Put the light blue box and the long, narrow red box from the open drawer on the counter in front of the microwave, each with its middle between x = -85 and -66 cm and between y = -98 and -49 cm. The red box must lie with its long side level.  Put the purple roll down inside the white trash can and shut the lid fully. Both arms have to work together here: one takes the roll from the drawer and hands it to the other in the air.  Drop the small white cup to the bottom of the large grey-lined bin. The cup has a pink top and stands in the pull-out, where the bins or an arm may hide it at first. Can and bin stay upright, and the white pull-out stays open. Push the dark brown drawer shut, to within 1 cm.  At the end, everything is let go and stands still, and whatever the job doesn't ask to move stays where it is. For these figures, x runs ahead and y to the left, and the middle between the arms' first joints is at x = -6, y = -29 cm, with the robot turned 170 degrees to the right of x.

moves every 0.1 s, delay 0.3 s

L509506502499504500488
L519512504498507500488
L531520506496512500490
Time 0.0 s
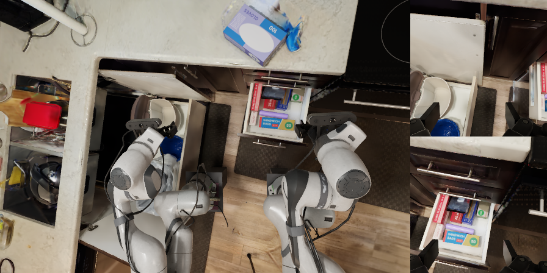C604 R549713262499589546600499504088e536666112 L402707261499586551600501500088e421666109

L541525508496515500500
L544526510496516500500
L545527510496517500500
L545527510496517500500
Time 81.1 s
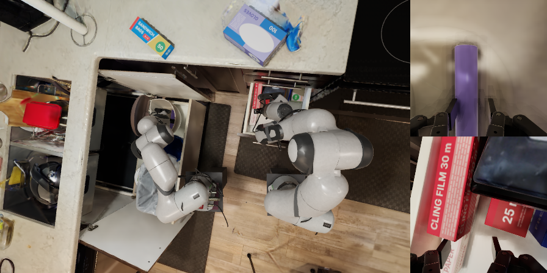C604 R505826285476596513597523509059e548667236 L332898276514598510598487484044e373735239

R491488513509508501500 L505452497
R490494515510509501500 L507449495
R490497518511509502500 L508448494
R491499519511509502500 L508450493
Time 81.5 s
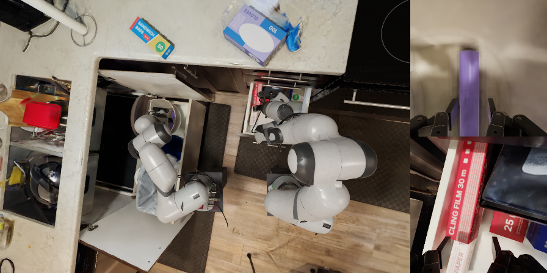C604 R503816289476595521597523509059e546661231 L331891278513599510598488484044e373728240

R493507515509508502500 L508449493500500500500
R495514513507507501500 L507447493
R497518512505507501500 L507450494500499500500
R499516509504505501500 L506448494
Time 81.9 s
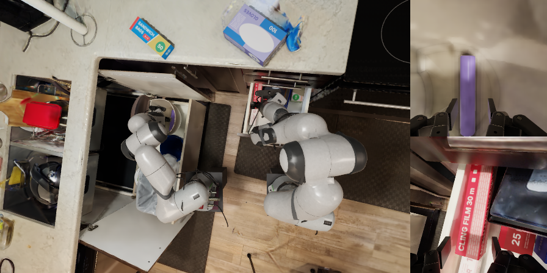C604 R499814295475591533597524506059e541663233 L332875278514598511598488485044e374712240

R500511507503504500500 L505447494500499501500
R502507505502504500500 L504450494
R503503504502503499500 L504449494500498501500
R503501503502503499500 L504448495
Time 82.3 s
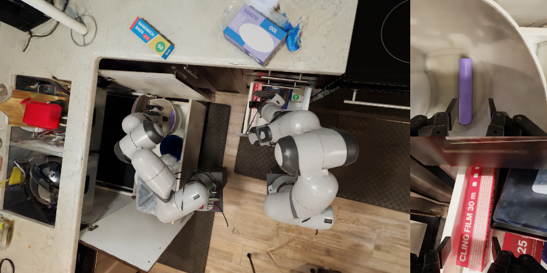C604 R498818297475590536597525504059e538667237 L334861279513598512598489485044e376699239

R502501503502503499500 L504450495500497501500
R501501501 L502448496500497505540
L501447497499497509540
L499446497499496512540
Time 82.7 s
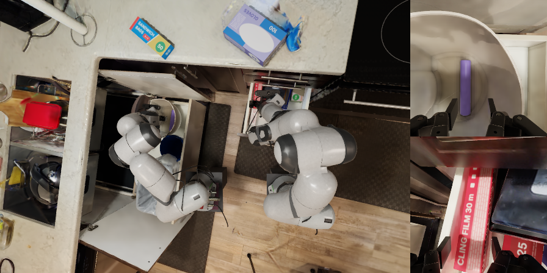C604 R499818298476590538597525503059e537668238 L335848279511599513598491485044e380687236

L497446498499496514532
L494446499500496515524
L490446499500496516515
R500503500 L485447499501496516507
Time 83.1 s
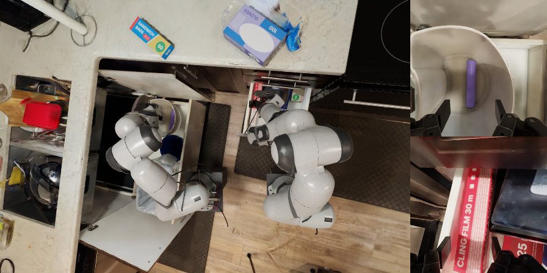C604 R498819298477589539597524502059e536668238 L334834279501599513599501487072e387676234

R500506500 L481448500501496516500
R500509500 L479449501501496516500
R499511501 L472453502501496517500
R499512501 L468456504501496517500
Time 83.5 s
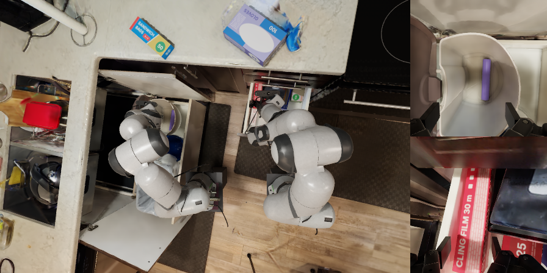C604 R499819298477589539597524501059e536669238 L331821279486598512598516488088e397668232

R499512502 L465461506501496517500
R499511502 L458471507501496517500
R499510502 L453479509501497517500
R499509502500500498500 L450488509500498517500
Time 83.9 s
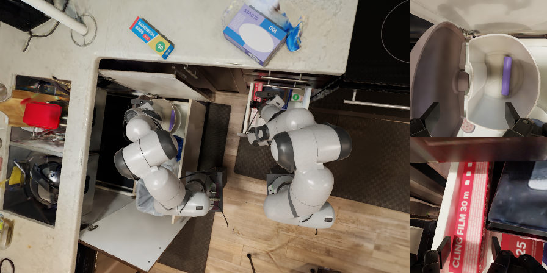C604 R499822297477589538597525500059e536671240 L323807279468594511594533491088e407664231

R499507502 L457494510500498514500
R499505502 L460499514500499512500
R499504502500499498500 L464502516500499511500
R501503502500499497500 L466503517500499510500
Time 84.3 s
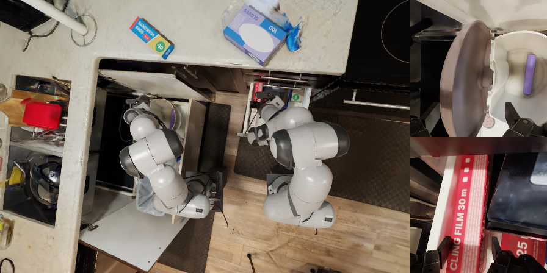C604 R499825297478590538597524499059e535673242 L312801278455589510589546493088e410666234

R501502502 L468503516501499509500
L470502516501500508500
R500501501500499498500 L473502515501500507500
L475501514501500506500
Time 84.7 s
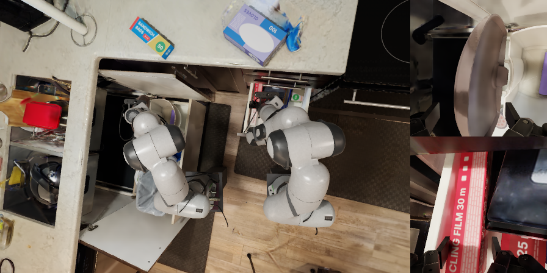C604 R499825298479590538597523499059e533673242 L307802278449586509585552494088e410671237

L477501514501500505500
R500502500500500496493 L481500514502500504500
R500503499499501494493 L484499513502500503500
R499503498499503491495 L486498513502500503500
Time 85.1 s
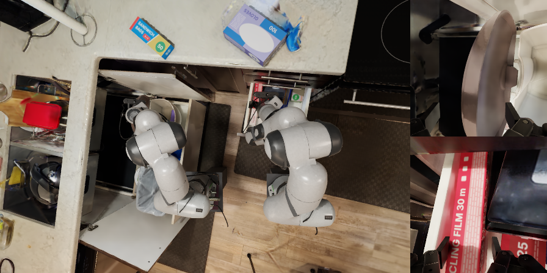C604 R499825298480590539598522499059e530674242 L302804279445583508583556493088e410675240

R497503497498503489500 L488498513
R497502497498503489500 L489498514
R497499497498503491500 L489498513
R499497498498502494500 L490499511
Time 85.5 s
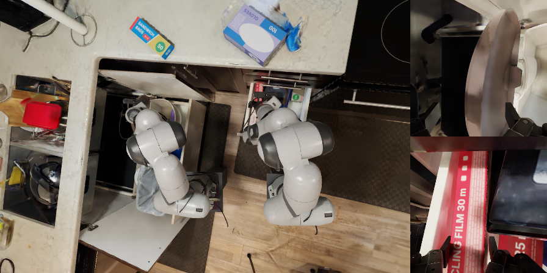C604 R499827298489591539599514496052e522674240 L301804279444582508582557493088e409676241

R502497499498501497500 L492500507
R501497499 L495501503
R501496499 L499501501
R501497499
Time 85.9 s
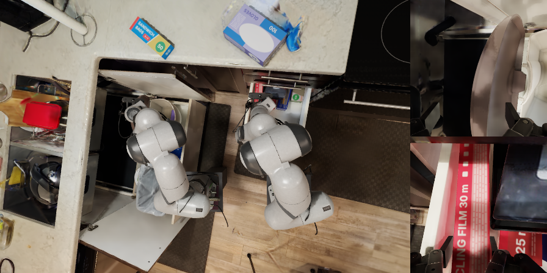C604 R498828297497592540600506493052e511674237 L298803282442581510581558494088e409678241

R501496498 L502500500
R501497498 L502499500
R501498498 L502499500
R501499498 L502499500
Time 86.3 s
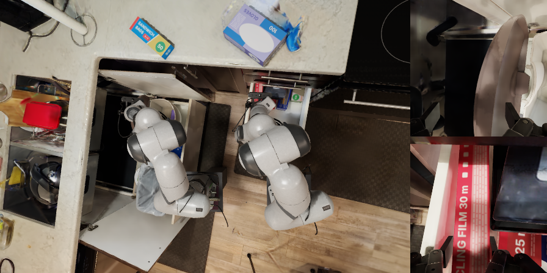C604 R498828298497592539600506494052e511673236 L297804282442581509581559494088e408679242

R501500497 L502499500
R501500497 L502499500
R501500497 L502499500
L502499500
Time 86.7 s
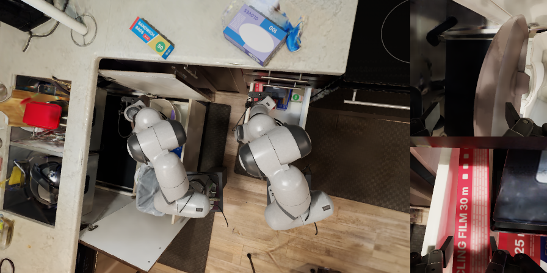C604 R498827298497592538600506493052e511672236 L297804282442581509581559494088e408679242

L502499500
L502499500
L502499500
R498500500 L502499499
L502499499
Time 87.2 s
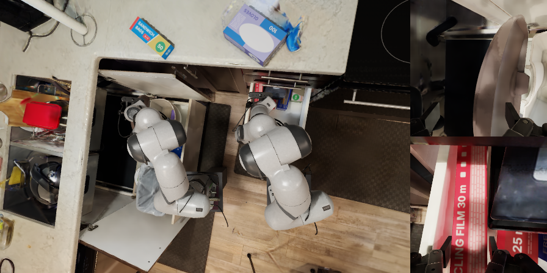C604 R499827297497593538600506493052e511672236 L298804282442581510581559494088e408679242

L501499499
L501499499
hold
L501500498
L501500498
L501500498
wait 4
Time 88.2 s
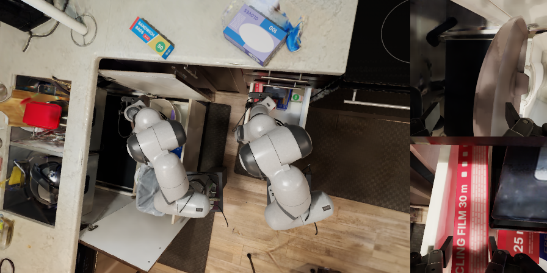C604 R498827297497593538600506493052e511672236 L298803282442581510581559494088e408678242

hold
R500501500500500500460 L501508500
R500501500500500500460 L502516499
R500501500500500500460 L502524498499500499500
R500501500500500500460 L500529497
R500501500500500500460 L502529496
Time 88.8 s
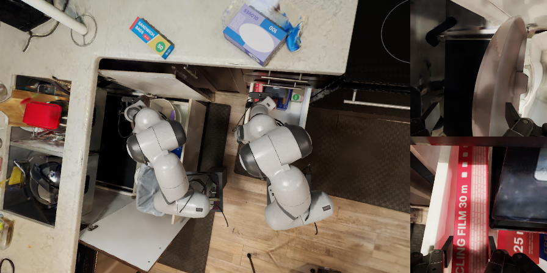C604 R498827297497592538600506493044e511672236 L299804282443581510581558494088e408678242

R500501500500500500460 L505527495500499501500
R499493496 L513522494500499500500
R498486492501500499490 L519517492499499499500
R497479485 L524512491499499498500
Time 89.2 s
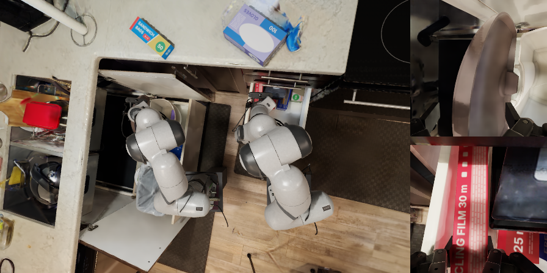C604 R498827297497592538600506493044e511672236 L303811281445583510582556493088e407680242

R496472480 L528510491
R493469471498501501490 L530509492500499497500
R491468463496502502490 L531509492500499496500
R492473467496502503490 L522507493500499497500
